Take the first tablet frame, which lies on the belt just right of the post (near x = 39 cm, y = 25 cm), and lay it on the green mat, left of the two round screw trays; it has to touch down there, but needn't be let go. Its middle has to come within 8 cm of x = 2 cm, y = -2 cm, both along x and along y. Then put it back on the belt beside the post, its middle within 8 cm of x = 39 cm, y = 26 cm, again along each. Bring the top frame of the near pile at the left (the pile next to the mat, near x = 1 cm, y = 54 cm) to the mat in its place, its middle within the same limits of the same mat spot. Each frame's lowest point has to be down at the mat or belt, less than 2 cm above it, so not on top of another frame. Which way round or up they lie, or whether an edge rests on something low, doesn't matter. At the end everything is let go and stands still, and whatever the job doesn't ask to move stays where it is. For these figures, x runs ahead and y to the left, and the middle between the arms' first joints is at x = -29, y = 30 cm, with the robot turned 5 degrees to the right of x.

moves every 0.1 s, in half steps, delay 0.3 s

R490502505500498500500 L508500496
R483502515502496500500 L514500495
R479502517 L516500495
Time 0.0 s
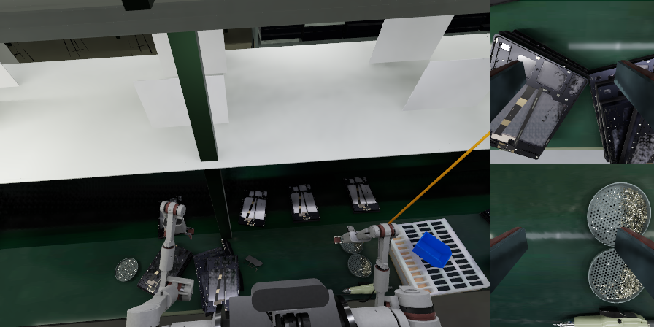C551 R609811371496596527600503505078e630800297 L409811376501600499600499506079e407789314

R479502517502496500500 L516500493
R477502517504494500500 L519500491
R479504515504494500500 L518500493
R479504515 L518500493502498500500
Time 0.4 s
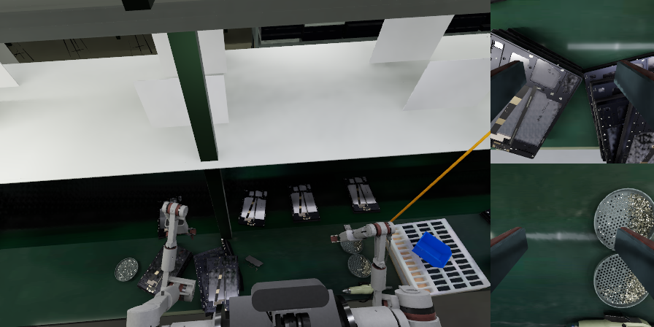C551 R605811374495596528600503507078e628800299 L412810376501600500600499506079e409790314

R481502515502496500500e503496510 L516500495e524506495
R481502515e505496510 L516502493e524504497
R481504515502496498500 L518502493
R479504517502494500500 L516500493
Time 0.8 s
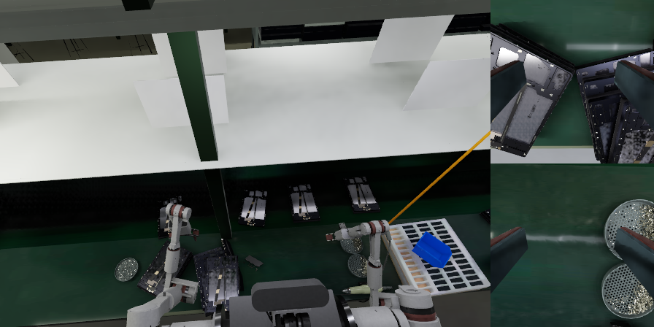C551 R599811377493595530599503511078e625800300 L416810374501600500600499507079e412790313

R481504515 L516500493
R481502515502496500500 L516500493
R479502517504494500500 L516500493
R479504517 L518500493
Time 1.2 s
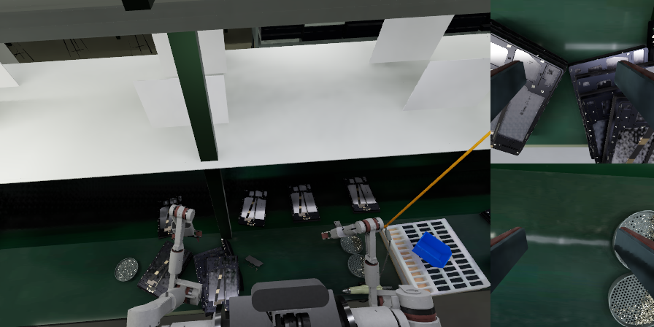C551 R595812380493595530599503514078e625800302 L420810373501600501600499507079e416791312

R481504515502496500500 L516500495e522504495
R479502515 L516500495e522504495
R481502515502496498500 L518502493500498500500
R479504517502494500500 L518502493
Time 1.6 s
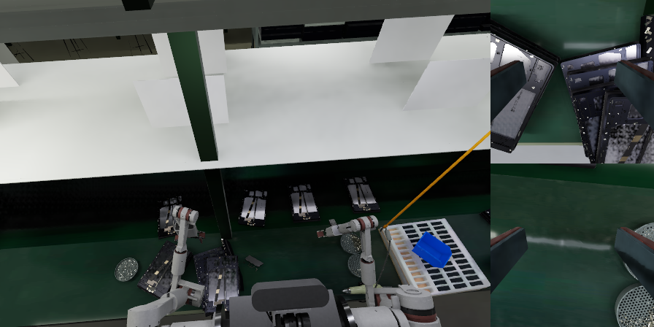C551 R590812383491594532598503517078e622800304 L424810371501600501600499507079e419792312

R479504515502494500500 L516500493
R479504515 L516500493
R477504517502496500500 L518500493
R479502517502494500500e501496510 L518500493
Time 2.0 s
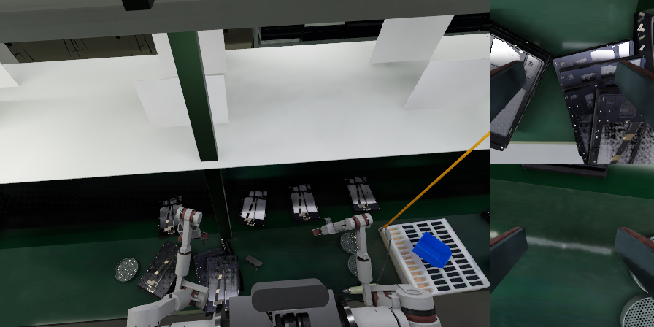C551 R585813386490594532598503521078e620799306 L427810370501600501600499508079e423793311

R481502515e504496508 L516500495
R481504515502496500500 L516502495502500502500
R481504515504496500500 L518502495
R479504515504496500500 L518500495
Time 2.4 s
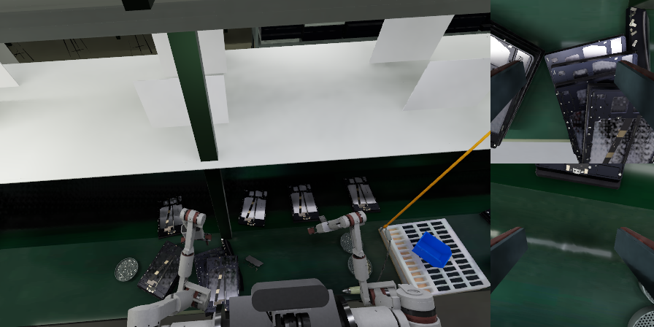C551 R579813389489594533597503524078e618799308 L431809368501600501600499508079e426793310

R479504515502496500500 L518500495
R479504517502494500500 L518502495e496502498
R479504517 L518502495e494502498
R479504515502496500500 L516500495500498500500
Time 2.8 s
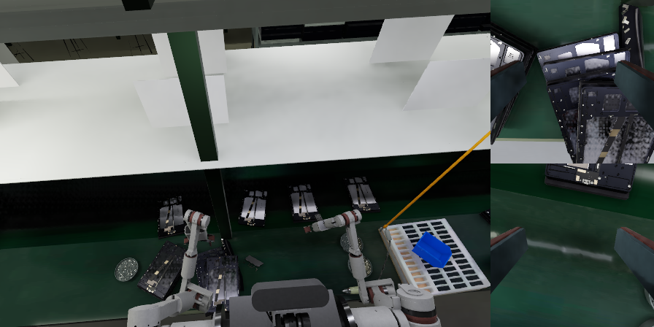C551 R575814391488593534596502527078e616798310 L435809367500600502600500508079e428793309

R479502515 L516500495
R481504515502496500500 L516502497
R479504515502494500500 L518502497
R479504515502494500500 L518500497502500498500
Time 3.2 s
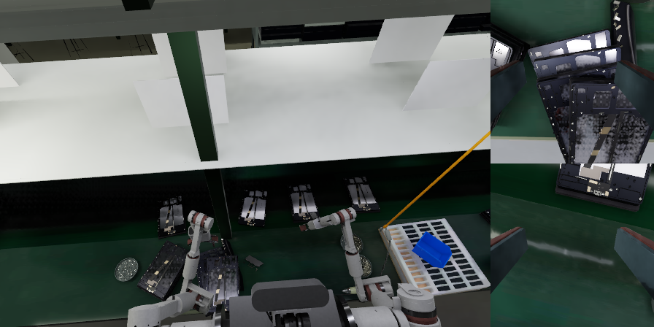C551 R570814394487593535595502530078e614798311 L439809366500600502600500509079e429794309

R477504517 L518500499e492502500
R477504515502496500500 L518502499e490500501
R477504515502494502500 L516502499
R479504515502494500500 L518502497
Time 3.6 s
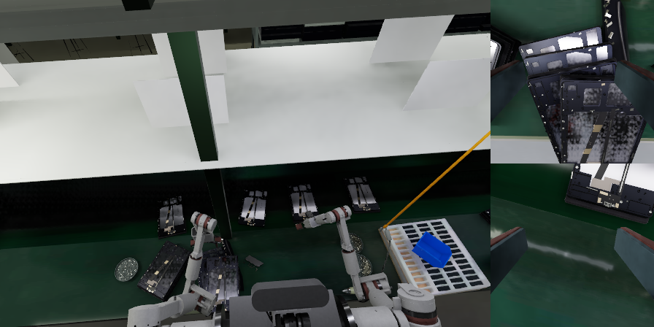C551 R565815397486592536594502533078e611797313 L444809365501600502600499510079e431794308

R481504515 L518502497500500498500
R481504515502496500500 L518502499
R479504515504496502500 L518502501502500496500e490500501
R479506515502496500500 L520502501e486502501
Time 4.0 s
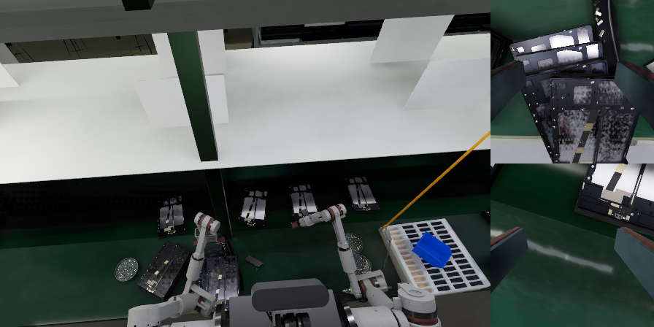C551 R559815400484592536593502537078e609796315 L447809365502600502600498510079e431794308

R477506513502494500500 L516502501500500498500
R477504515502494500500 L518502501500500496500
R479504515502496500500 L518502501
R477504515502496500500 L518502499500500496500
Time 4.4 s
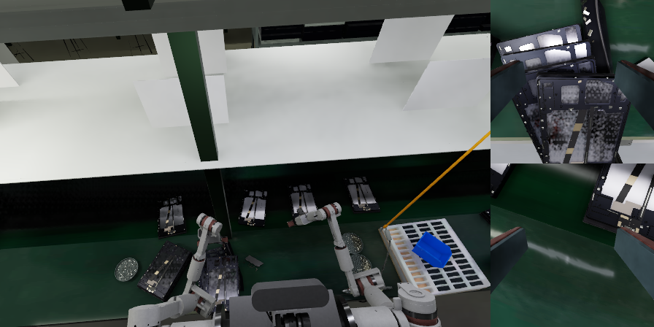C551 R554816403483591537592501540078e607796316 L452809365504600503599496510079e432794308

R481504513502496500500 L516500501e488500503
R481504513502496500500 L516502503500500498500e482500505
R481506513502494500500 L516502503502502498500
R477506515502494500500 L518502503502500496500
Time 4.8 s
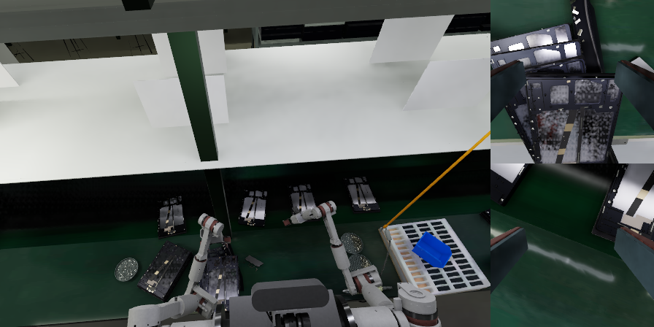C551 R549816406481591538590501543078e604795318 L456809365507600503599493510079e433794308

R479506515502496500500 L518504503
R477504515504496502500 L520504503500500496500
R477504515504494502500 L520502503e486500505
R479506513 L518502503500500496500e480498507
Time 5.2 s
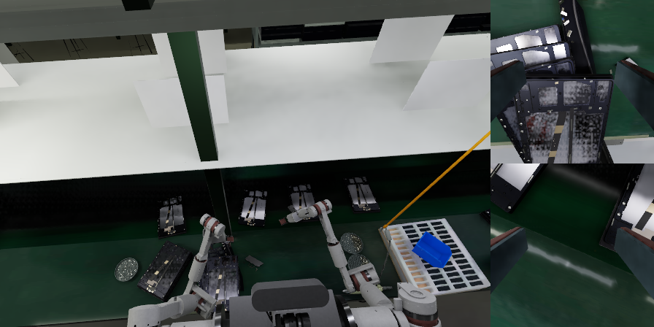C551 R544817408480590538589500546078e602794319 L460809366509599505599490510079e432794308

R481506513502496500500 L512502505
R479504513 L516504503502500498500
R479506513500496500500 L518504505502500496500
R477506513502494500500 L518504505500500496500e486500505
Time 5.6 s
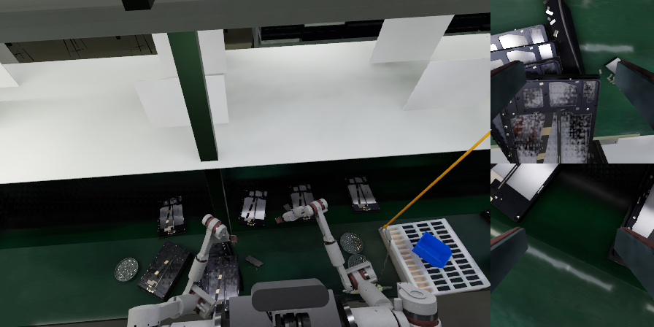C551 R539818411478589539587500549078e600793320 L464810366513599505599487510079e432794308

R477506515 L518504505500500496500e482498507
R479506513502496502500 L516504505500502496500
R477504513502494502500 L518504505500500496500
R479506513 L516504505502500496500
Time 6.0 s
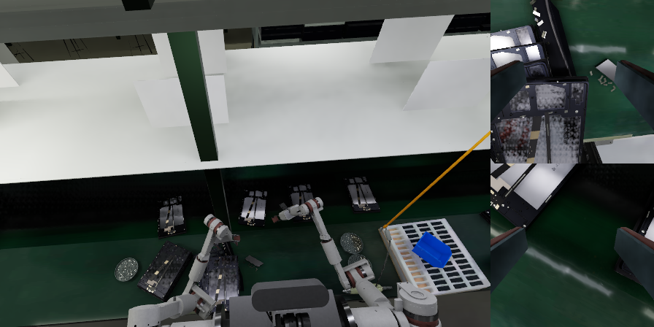C551 R533818413477589539585499552078e597792322 L468810367516599506598484510079e431794308

R479504513500496500500 L516504505e484500503
R479506513502496502500 L516506505502500498500e478500505
R479506515502496502500 L512506507504500498500
R479506511500496500500 L514506505504500496500
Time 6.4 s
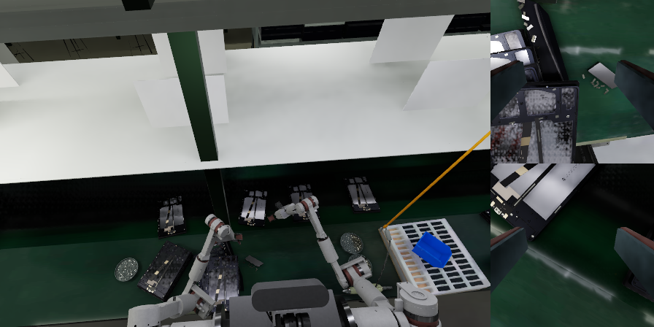C551 R528819415475588539584500555078e595791324 L472811369519598507598481510079e431794309

R477506513502496500500 L516508507504500496500
R477506513502494502500 L516508507504500498500
R479506513 L516506505506500498500e480502501
R479506513502496502500 L516506505506500498500e476502501
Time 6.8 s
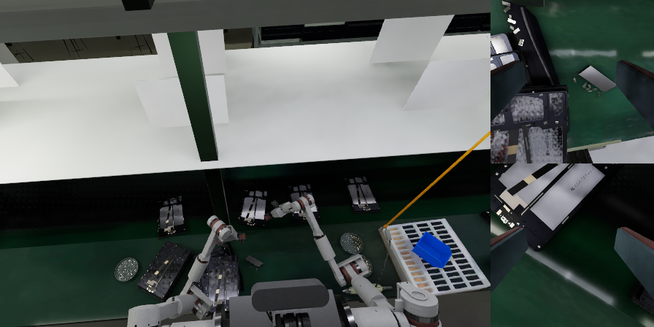C551 R523820418473588539582500558078e592789325 L476811370521597511597478509079e429794308

R479506511 L510506507504500498500
R481506511500496500500 L512506507504500498500
R477504513502496500500 L514508507506500498500
R477506515502496502500 L514508505506500498500
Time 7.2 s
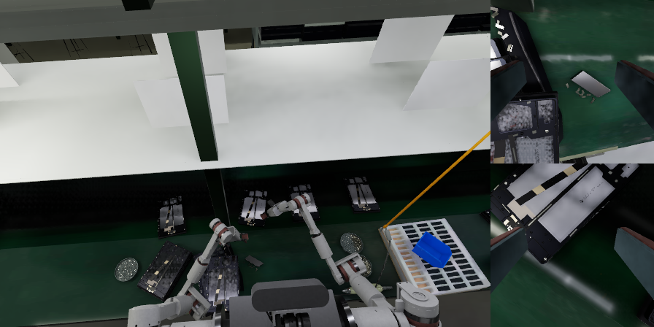C551 R517820420470587539580500560078e590788327 L480812372523596515597476509079e427795308

R477508513500496502500 L512510505504500498500e482502497
R479506513502496502500 L514510507506500498500e480502499
R477504513502494502500e503490516 L512508507506500498500
R477506511e503488518 L512506507506500498500
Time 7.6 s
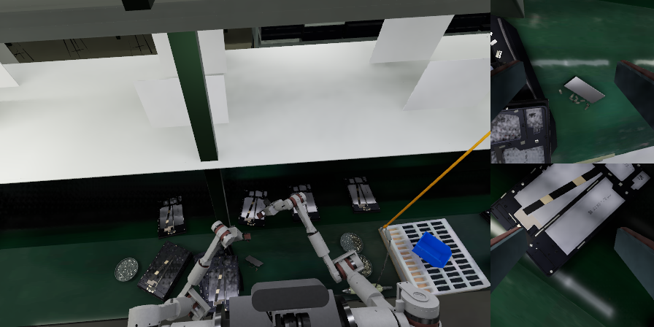C551 R512821422469587539578500563078e587786328 L483813373525595519596473508079e426796306

R481506515502498500500 L510508507
R481506513502496500500 L510510505504500498500
R479506511502494500500 L512508507506500496500
R477506511 L512508505506502498500
